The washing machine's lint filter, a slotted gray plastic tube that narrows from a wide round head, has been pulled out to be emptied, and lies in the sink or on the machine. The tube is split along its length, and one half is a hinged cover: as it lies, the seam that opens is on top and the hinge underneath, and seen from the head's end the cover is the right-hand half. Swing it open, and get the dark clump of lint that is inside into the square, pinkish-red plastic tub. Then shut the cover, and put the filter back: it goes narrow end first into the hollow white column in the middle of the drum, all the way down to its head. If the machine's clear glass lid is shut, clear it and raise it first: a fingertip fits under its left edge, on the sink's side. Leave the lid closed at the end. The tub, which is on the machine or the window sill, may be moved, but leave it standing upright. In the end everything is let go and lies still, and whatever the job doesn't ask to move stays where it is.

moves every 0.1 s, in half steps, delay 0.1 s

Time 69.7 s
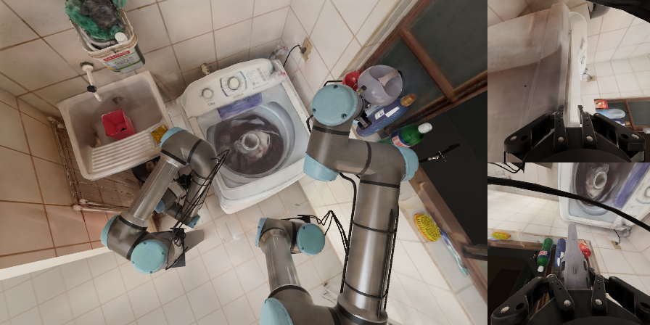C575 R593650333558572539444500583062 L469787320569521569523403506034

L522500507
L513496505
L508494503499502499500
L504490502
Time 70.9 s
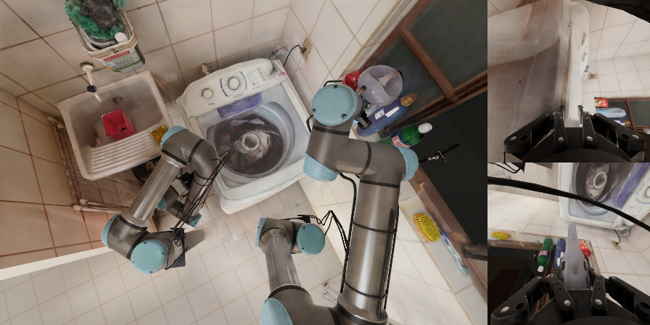C575 R593650333558572539444500583062 L472786321571522567522403509034

L501480501
L501478501496500496500
L501478501
L501474501495500494500
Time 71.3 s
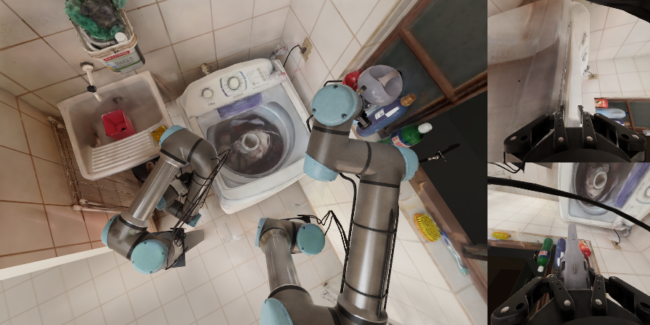C575 R593650333558572539444500583062 L472785321571523567522403511034

L501472501495500494500
L501466501493500493500
L500460503492500494500
L500452503489500491500
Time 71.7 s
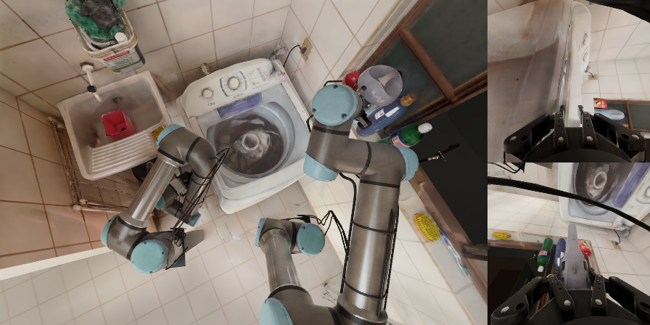C575 R593650333558572539444500583062 L472782321571524566520403514034

L500446503486500491500
L500436506485500489500
L498430507481500488500
L497422508478500488500
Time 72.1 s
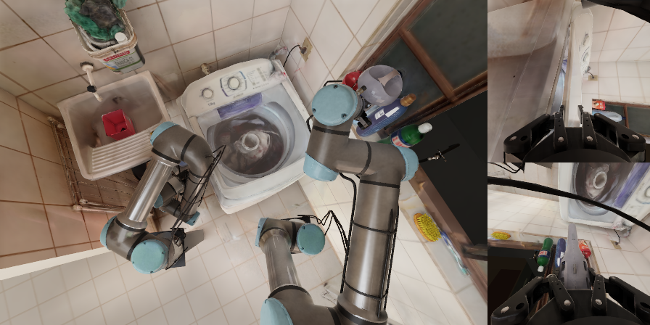C575 R593650333558572539444500583062 L472777321572526564517404520034

L495416513477500486500
L494408517472500484500
L493400519471500483500
L490396525470500482500
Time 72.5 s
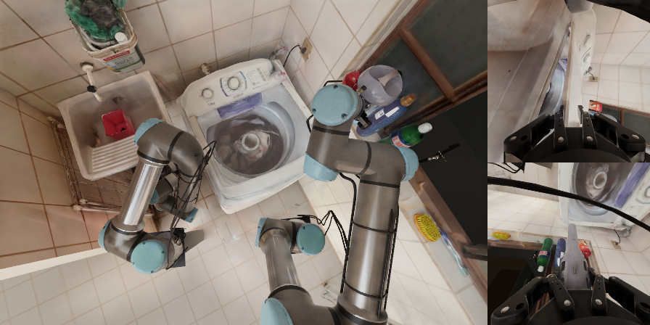C575 R593650333558572539444500583062 L471769322573529561512406531034

L487390528467500481500
L486388535467500481500
L483386537466500480500
L481386542466500480500
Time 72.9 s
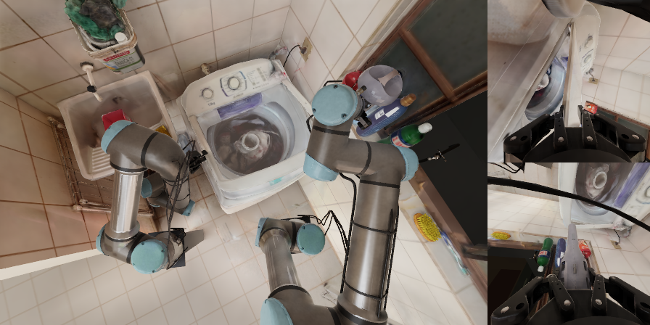C575 R593650333558572539444500583062 L470759325575532558506410542034

L479388546466500480500
L478390550467500481500
L476394551467500481500
L475398555467500481500
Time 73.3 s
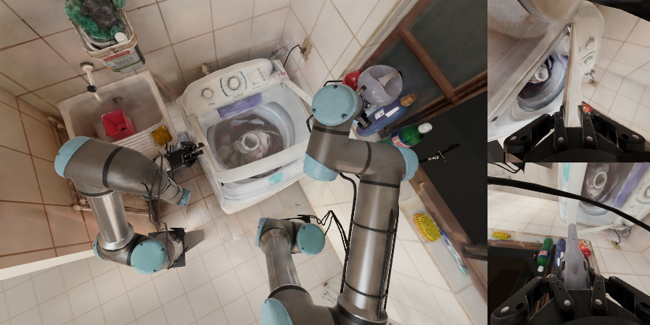C575 R593650333558572539444500583062 L467746330578535552498418558034

L473402557467500481500
L473406560467500481500
L471410561468500483500
L473416562468500483500
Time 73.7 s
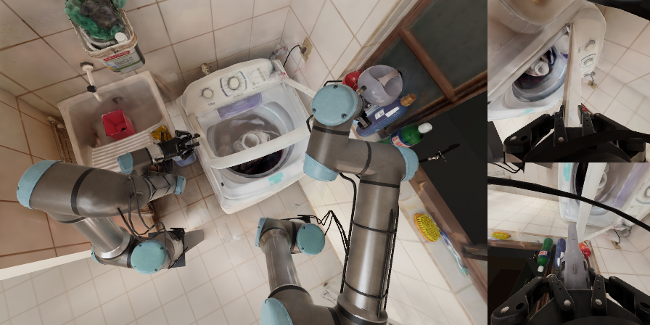C575 R593650333558572539444500583062 L464736337581537547492428569034

L471420564471500483500
L470426565471500483500
L500500500500500500500
L500500500
